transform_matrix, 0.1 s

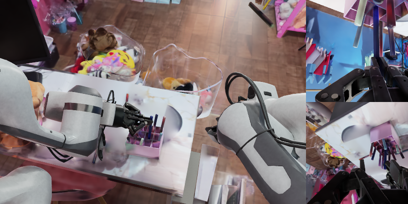R 382 -133 297, 35 47 -81, -84 54 -5, 45. L 430 78 177, 39 -74 -55, 86 50 -6, 9. Camera -89 -66 969, 60 15 -79, 24 -97 0
right matrix: -0.412 -0.841 0.351 0.382 -0.697 0.539 0.472 -0.133 -0.586 -0.050 -0.809 0.297; gripper: 0.045
left matrix: -0.320 0.861 0.395 0.430 0.449 0.505 -0.737 0.078 -0.834 -0.058 -0.548 0.177; gripper: 0.009

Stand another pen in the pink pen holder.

right gripper: 0.044
left matrix: -0.320 0.863 0.391 0.430 0.470 0.502 -0.726 0.078 -0.823 -0.048 -0.566 0.148; gripper: 0.000
